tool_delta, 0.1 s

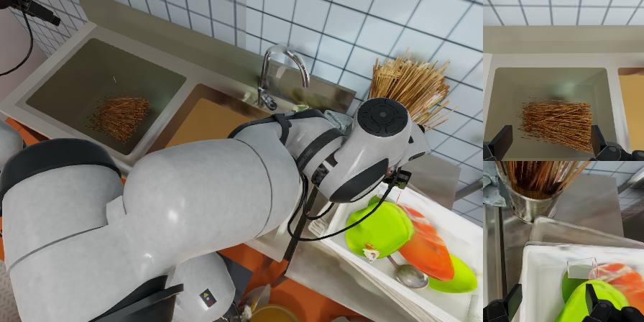R 330 685 294, 36 92 12, 81 -25 -53, 76. L -533 557 715, 24 88 41, 88 -2 -48, 90. Camera 1208, 0 90 45, 100 0 0

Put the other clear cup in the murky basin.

R499525510499500497501 L500500500
